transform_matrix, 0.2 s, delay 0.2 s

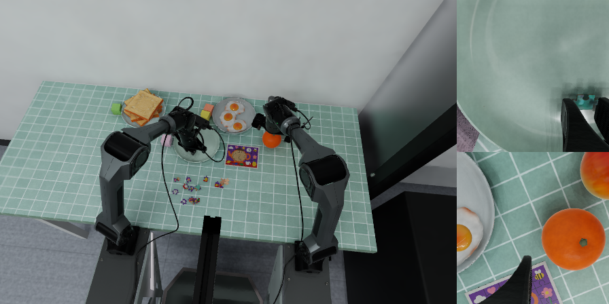R 404 -168 101, 23 -10 -97, -40 -92 0, 99. L 343 136 20, 0 1 -100, -45 -90 0, 20. Camera -153 -37 979, 46 3 -89, 9 -100 2
right matrix: 0.889 -0.397 0.230 0.404 -0.384 -0.918 -0.100 -0.168 0.251 0.000 -0.968 0.101; gripper: 0.099
left matrix: 0.895 -0.445 -0.004 0.343 -0.445 -0.895 0.006 0.136 -0.006 -0.003 -1.000 0.020; gripper: 0.020

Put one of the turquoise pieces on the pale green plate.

right matrix: 0.889 -0.396 0.231 0.404 -0.383 -0.918 -0.101 -0.168 0.252 0.001 -0.968 0.101; gripper: 0.100
left matrix: 0.896 -0.444 -0.003 0.343 -0.444 -0.896 0.003 0.135 -0.004 -0.001 -1.000 0.020; gripper: 0.028
